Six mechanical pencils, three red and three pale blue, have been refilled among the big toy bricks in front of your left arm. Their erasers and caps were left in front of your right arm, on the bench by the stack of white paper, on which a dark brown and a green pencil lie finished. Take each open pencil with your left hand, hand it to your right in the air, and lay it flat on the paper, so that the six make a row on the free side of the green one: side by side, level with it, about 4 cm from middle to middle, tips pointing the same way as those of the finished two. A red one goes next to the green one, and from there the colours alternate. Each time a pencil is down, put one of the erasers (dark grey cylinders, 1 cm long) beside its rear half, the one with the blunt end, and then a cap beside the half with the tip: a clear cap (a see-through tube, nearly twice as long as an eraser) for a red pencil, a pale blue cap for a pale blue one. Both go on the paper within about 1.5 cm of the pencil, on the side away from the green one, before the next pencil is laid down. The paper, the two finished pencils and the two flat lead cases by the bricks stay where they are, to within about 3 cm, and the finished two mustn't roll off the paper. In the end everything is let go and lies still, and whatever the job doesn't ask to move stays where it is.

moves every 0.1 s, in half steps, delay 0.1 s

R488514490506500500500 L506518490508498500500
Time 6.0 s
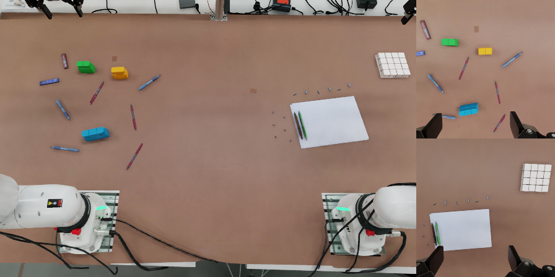C572 R668655395501600495600499504088e653592280 L400653399502600492600498506089e390594286

R476526480510500500500 L512534480518498500500
R460542464510500500460 L520556462516496500460
R446550446508502500460 L528566438512494500460
R441552434506504500460 L533568422506492500460
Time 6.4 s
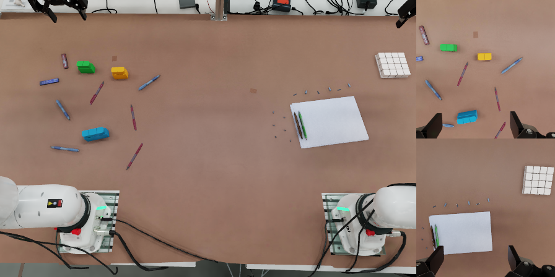C572 R665660395501600498600499505079e653591277 L401659399502600497600498507081e390593283

R439552430504504500469 L535570422504492500463
R441552430504504500487 L535570424504492498478
R443552432504506500492 L535572428504492498487
R445554434504506500500 L535572430504492498500
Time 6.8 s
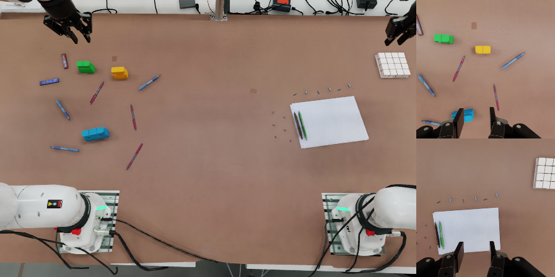C572 R657669387501600498600499505039e651590269 L405671391500600498600500509037e391591274

R445554434504506502500 L535570430504492498500
R445552434506506502500 L537568432504492498500
R443552436506506502500 L537568432504492498500
R441552436506506502500 L537566432504492496500
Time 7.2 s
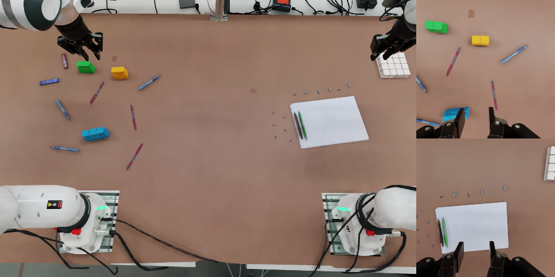C572 R649678379502600498600498503039e650589263 L410683383500600498599501512036e392590269

R439550436504506504500 L535566432504490496500
R439550436504506504500 L535566434506490498500
R440550438504506504500 L533564434506490498500
R440550438504506504500 L535564434504492498500
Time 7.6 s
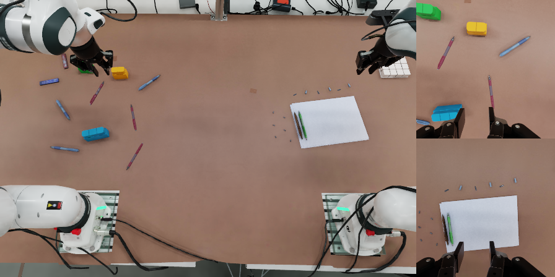C572 R641687372502600498600498503039e650589257 L414695376499600498599501515036e392590266

R440550438504506504500 L535564434504492498500
R440550438506506502500 L533564436504492498500
R442550438506506502500 L532564438504492498500
R442550438506506502500 L530566440504490498500
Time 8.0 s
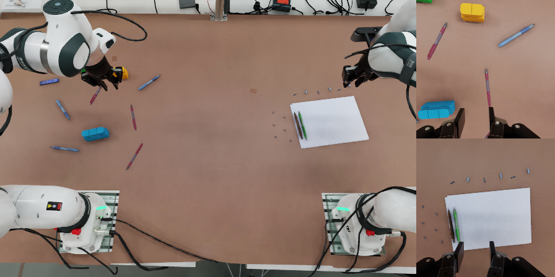C572 R633696364501600498600499502039e649589254 L418707368499600498598502517036e393590264

R442548438504506504500 L530566442506490498500
R444546440504506504500 L528570448504490496500
R448544444504506504500 L526574452504492496500
R456536450506506502500 L524578458502492496500
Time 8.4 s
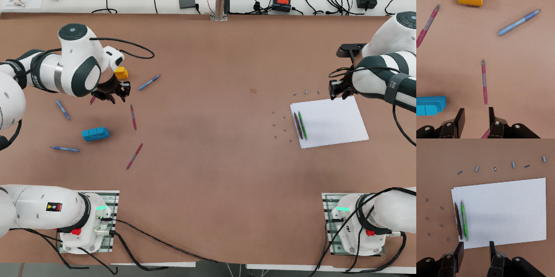C572 R625705357501600498600499501039e648589252 L422718361499600499598502520036e394590264

R462530456506506502500 L524584466502492498500
R470518464504506502500 L524592472500492498500
R476512472504506504500 L524596478500492498500
R484502480504506504500 L518596484500494498500
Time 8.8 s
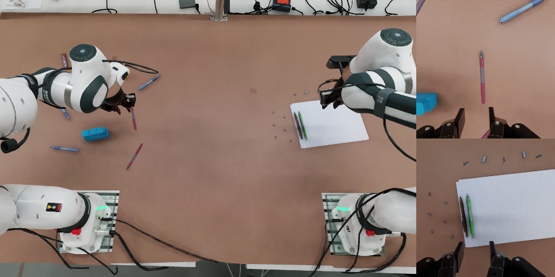C572 R619712351501600498600499500039e648589251 L424730356499600500597501523036e395591268

R490496486504506504500 L514590490
R494492490504506502500 L508572494
R494490490504504502500 L506560498
R494488492504504502500 L504548500
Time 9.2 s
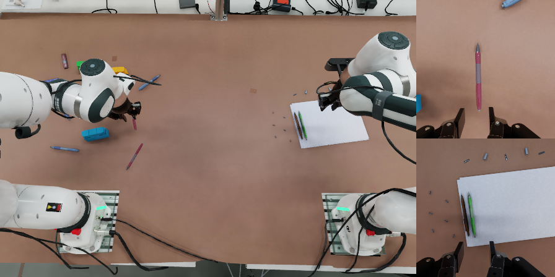C572 R619713350501600498600499500039e648589250 L426743354500600499597500525036e396592279

R494488492504504502500 L502538502
R494490492504504502500 L498528504
R496492492 L496524506
R498496494 L496520506
